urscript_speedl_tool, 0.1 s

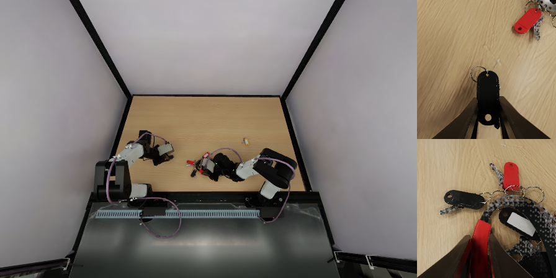R -21 934 322, -75 64 16, 23 2 97, 18. L -233 902 393, 49 86 16, 42 -8 -90, 21. Camera 950, 0 87 50, 100 0 0

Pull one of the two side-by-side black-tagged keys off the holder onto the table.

speedl(in_tool([0.000, 0.000, 0.000, 0.00, 0.00, 0.00]), a=5) # right
rq_move(255) # right
speedl(in_tool([-0.017, -0.077, -0.015, 0.06, 0.09, -0.06]), a=5) # left
rq_move(255) # left
